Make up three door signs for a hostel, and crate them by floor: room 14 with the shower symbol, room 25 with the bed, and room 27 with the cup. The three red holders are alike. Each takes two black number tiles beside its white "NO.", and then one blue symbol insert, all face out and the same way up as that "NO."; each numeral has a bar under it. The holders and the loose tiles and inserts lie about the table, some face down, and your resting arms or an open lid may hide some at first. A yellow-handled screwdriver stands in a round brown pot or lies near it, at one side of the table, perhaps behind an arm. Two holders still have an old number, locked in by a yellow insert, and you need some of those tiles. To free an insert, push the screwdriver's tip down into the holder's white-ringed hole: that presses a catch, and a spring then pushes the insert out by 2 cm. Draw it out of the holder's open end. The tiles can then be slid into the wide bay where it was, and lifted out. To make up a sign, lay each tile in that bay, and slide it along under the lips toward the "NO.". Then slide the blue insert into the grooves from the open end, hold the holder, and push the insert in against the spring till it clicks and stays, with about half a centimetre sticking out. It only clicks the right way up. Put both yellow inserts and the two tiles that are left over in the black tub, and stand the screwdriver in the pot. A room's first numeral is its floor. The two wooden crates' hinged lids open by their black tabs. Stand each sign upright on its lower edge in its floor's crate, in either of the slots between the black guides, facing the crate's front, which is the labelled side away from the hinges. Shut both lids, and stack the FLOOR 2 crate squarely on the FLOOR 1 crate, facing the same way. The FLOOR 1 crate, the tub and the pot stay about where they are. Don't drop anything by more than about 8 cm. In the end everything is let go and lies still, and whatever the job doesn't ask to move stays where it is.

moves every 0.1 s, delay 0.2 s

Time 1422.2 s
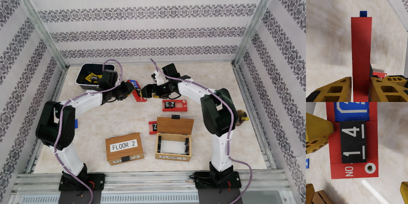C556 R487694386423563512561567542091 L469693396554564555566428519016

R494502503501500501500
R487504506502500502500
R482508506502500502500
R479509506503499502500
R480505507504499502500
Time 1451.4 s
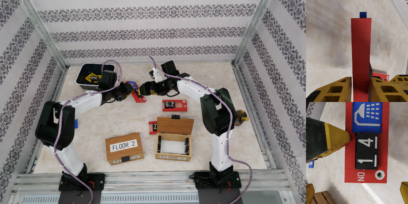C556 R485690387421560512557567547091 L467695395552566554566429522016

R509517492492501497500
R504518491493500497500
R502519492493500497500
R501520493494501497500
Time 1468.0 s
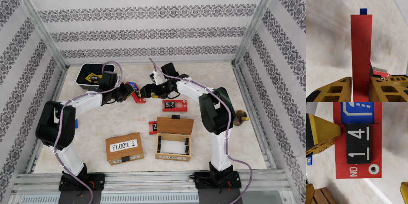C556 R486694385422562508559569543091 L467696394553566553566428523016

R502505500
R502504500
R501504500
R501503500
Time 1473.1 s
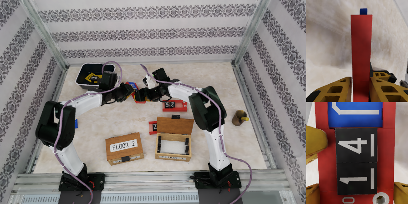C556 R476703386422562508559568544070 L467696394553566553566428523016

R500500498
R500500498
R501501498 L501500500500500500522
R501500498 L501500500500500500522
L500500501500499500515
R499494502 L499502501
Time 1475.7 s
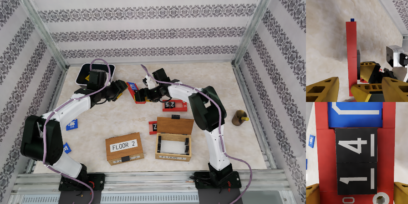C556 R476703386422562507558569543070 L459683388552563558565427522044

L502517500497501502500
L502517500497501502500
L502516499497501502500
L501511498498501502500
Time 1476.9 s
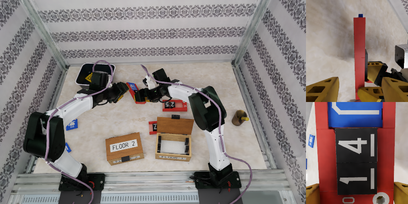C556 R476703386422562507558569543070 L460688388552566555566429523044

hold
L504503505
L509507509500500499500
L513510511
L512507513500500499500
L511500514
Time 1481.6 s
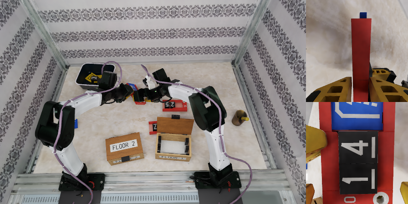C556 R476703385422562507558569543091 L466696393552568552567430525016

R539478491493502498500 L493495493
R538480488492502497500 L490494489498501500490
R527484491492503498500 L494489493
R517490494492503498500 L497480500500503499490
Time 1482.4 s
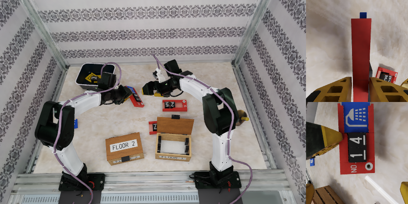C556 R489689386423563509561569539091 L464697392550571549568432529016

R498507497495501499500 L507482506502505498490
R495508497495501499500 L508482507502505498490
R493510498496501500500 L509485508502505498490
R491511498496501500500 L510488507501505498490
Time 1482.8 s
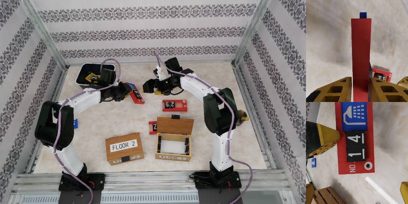C556 R490688387423563509561569538091 L465693394551570550567431527016

R489513498497500500500 L510490506501505498490
R489513499 L509490505501505498490
R491513500 L508489504501505498490
R494514501497501499500 L507489503501505498490
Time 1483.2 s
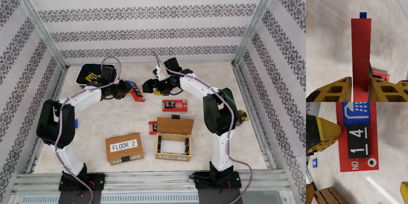C556 R488687386422562509561570538091 L466693396551570550567431527016

R495514501497501499500 L507489502501505498490
R495514501497501499500 L507489501501505498490
R495514501497501499500 L507489501501505498490
R496514501497500499500 L506490501502504498490
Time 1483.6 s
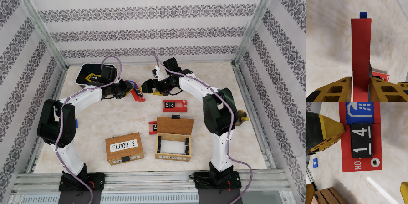C556 R488687386422562509560570538091 L466693397551570550567431527016

R498515501497500498500 L504494500501503499490
R500513501497501498500 L502499499
R500508501
hold
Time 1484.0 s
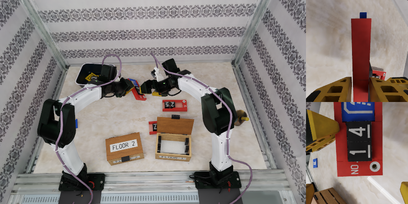C556 R487689386422563508561571537091 L468691397554568549567430524016

hold
hold
hold
hold
hold
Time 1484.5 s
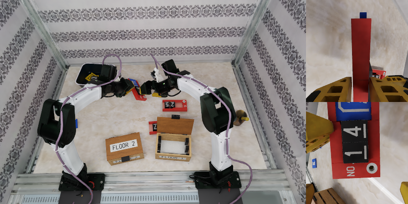C556 R487691386423563508561571536091 L468690397555568548567430523016

R493502503502500501500
R486504506503500503500
R482509505503500503500
R483512504
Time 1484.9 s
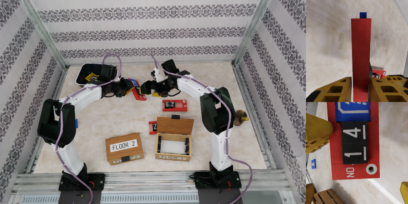C556 R486691387423563509561570536091 L468690397555568548567430523016

R487513502
R491512501
R495510501
R496512500498500499500
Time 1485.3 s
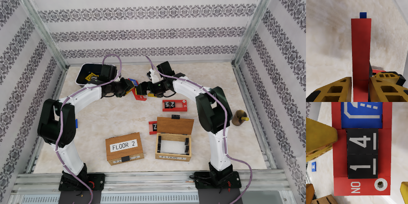C556 R480693388421561510559571539091 L468690397555568548567430523016

R496513499
R495514498
R494511498
R495506499
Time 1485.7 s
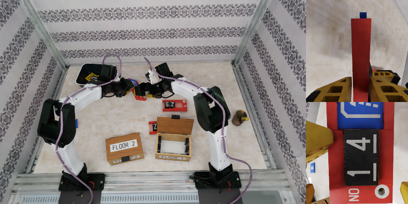C556 R479695388421561509560571538091 L468690397555568548567430523016

R498505500
R500505501
R501506501
R501506500
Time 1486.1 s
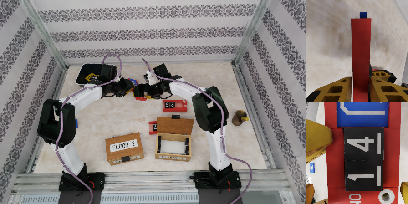C556 R477696387421561509559571538091 L468690397555568548567430523016

R501506500
R501505500
R501504500
R501503499
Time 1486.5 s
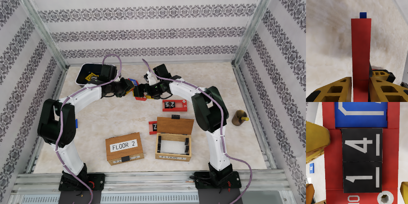C556 R477697387421561509559571538091 L468690397555568548567430523016

R502503499
R501502499
R501502499
R501502499
R501502499
R501501499
hold
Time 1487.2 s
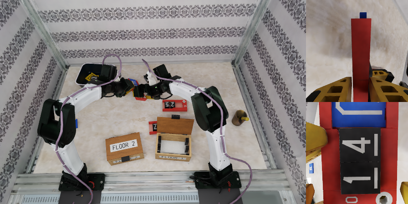C556 R477697387422561509560571538091 L468690397555568548567430523016

hold
hold
R501500500500499500469
R501500500500499500469
R501500500500499500483
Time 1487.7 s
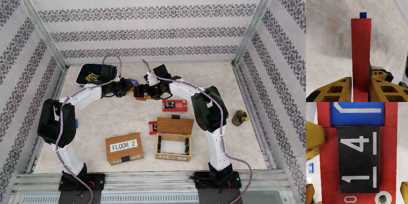C556 R477698387422562509560571538083 L468690397555568548567430523016

R500498499499499500490
R500499499499499500490
R500498499500499500490
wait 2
L499500500500500500522
L500500500500500500522
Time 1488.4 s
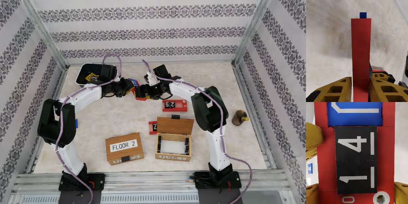C556 R477698387422562509560570537070 L468690397555568548567430523016

R499498499 L500500500500500500517
R497493502 L500502498
R497490504503499503490 L499503498
R497489505503500503490 L499503498
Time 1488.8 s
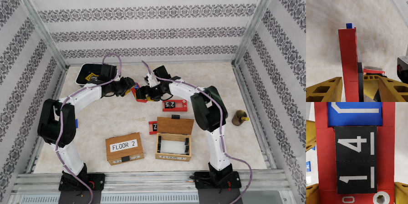C556 R478700386424564506562570535070 L468690397555568549567429523036

R496489505503500503490 L493500492498500501500
R496490504503500503490 L487498485496500501500
R497491504503500503490 L480489479496500501500
R497492503502500502490 L476483474496500501500
R498493502 L477480472497501501500
R498494502 L484488473497503501500
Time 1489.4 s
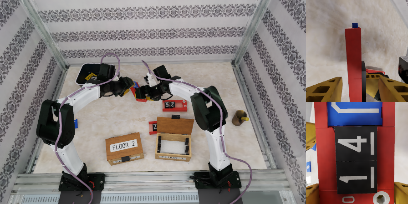C556 R478699387423563507561570536070 L464686396553568550567430525036

R499496501 L488496476496503501508
R499497500 L490500479496502501508
R500497500 L491500481497501501500
R500498500 L496502483498502501500
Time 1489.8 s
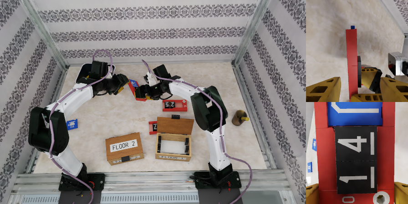C556 R477698387422563508560570537070 L461680394552567553566429524042

R500498500 L500506486498503501500
R500498500 L502511488497503501500
R500498500 L504513490497503501500
L505514492497503501500
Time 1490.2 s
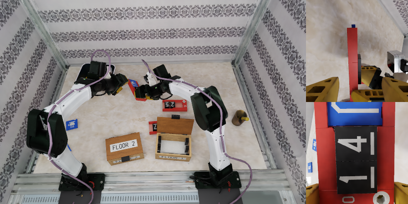C556 R477698387422562508560571537070 L460679393552567553566429524044

R500498500 L504514492497503501500
L504514492497502501500
L504514492497502501500
L504514492497503501500
L503514492497502501500
L503514492497502501500
L503513493497502501500
L502508496
L501503498
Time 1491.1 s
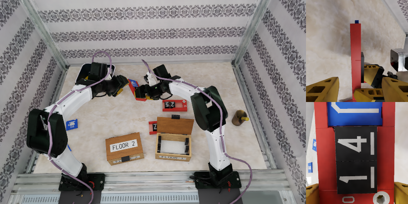C556 R477698387422562508560571537070 L461682392552568551567430525044

L500503499
L500503499
L500502499
hold
hold
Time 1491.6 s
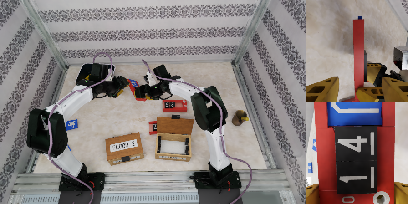C556 R477698387422562508560571537070 L461682391552568551567430525044

hold
L506504504499501499500
L511508508499501497500
L514512510499501497500
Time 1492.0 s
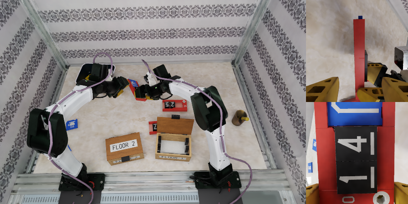C556 R477698387422562508560571537070 L461683391552569551568430524044

L516508511500501497500
L514502511501500497500
L512499510501500497500
L509494510502499497500
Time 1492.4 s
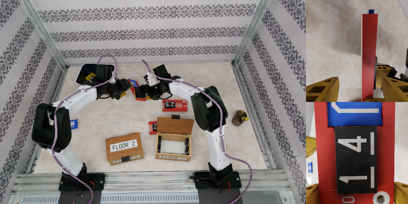C556 R477698387422562508560571537070 L464690393553571547569432525044

L509492510502499496500
L509491510502498496500
L510492511502498497500
L510495511502499497500
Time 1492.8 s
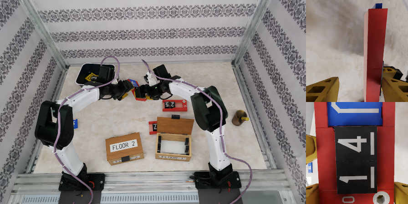C556 R477698387422562508561571537070 L465692393554571546569432525044

R499499499 L510495510
R498498497 L509495508
R497497496 L507494507
R496497496501497502490 L507493507
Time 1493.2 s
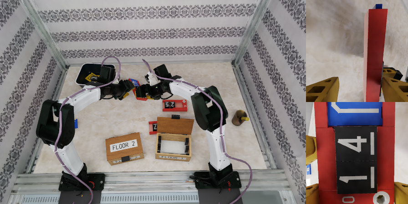C556 R478699388423563509562570536070 L466693394554570546568431524044

R496497496501497502490 L507493506
R496497496500498502490 L507493506
R496497496500497502490 L506494506
R495497495501497502490 L504494505
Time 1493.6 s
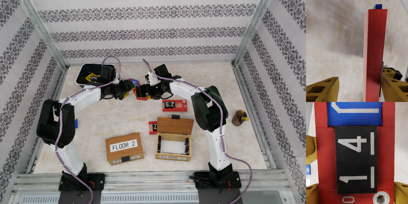C556 R479699389423563510562570535070 L467693395554570546568431525044

R495498496 L502494503
R502502503 L497494502
R508508508500504497490 L496494502
R509510509499504497490 L496494502
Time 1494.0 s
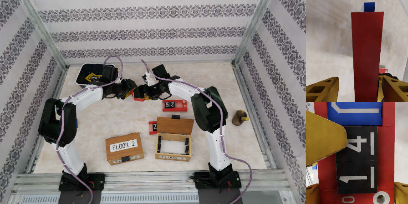C556 R475695385420560505556572540070 L469693396555569546567430525044

R508510507499504497490 L496494502
R508510507499504497490 L497495502
R507510506499504497490 L498495501
R504509504499503497490 L499496500
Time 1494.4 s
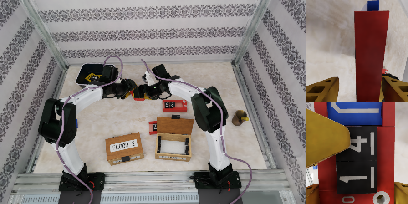C556 R476696386420560506557572540070 L469693396555569546567430525044

R502509501499502498490 L499496500
R501508500 L498496500
R501507499 L498497500
R500507499 L498497500
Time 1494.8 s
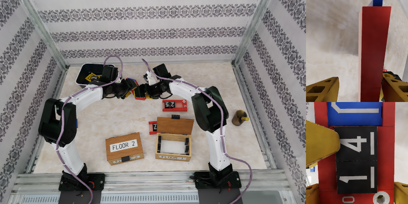C556 R477696387421561508559571539070 L469693396555569546567430525044

R500507498 L498497499
R500507498 L499497499
R500506497 L499499499
R500505498
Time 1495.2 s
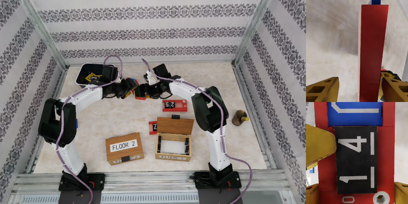C556 R477696387421561509559571539070 L469692396556569547567429524044

R500504498 L499502500
R500503499 L499503500
R500503499 L499503499
R500502499 L499503499
R499503499 L499503499
R499503499 L499503499
R500503499 L499503499
R500502500 L500503499
R500502499 L500503499
R499502499 L500503499
L500502499
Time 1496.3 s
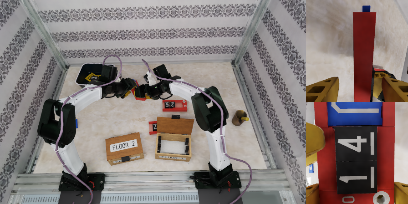C556 R477697387422562509560571538070 L469691396556568547566429524044

L500502499
L500502499
L500502499
L500502499
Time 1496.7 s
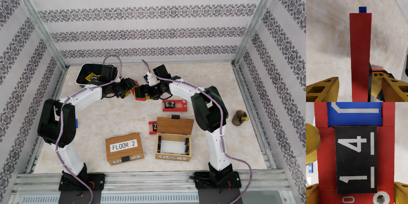C556 R477698387422562508560571538070 L469691396556568547566429524044

L497501500
L495499501499499501500
L493497503
L494496503
L496495504
L499494504
L501494503
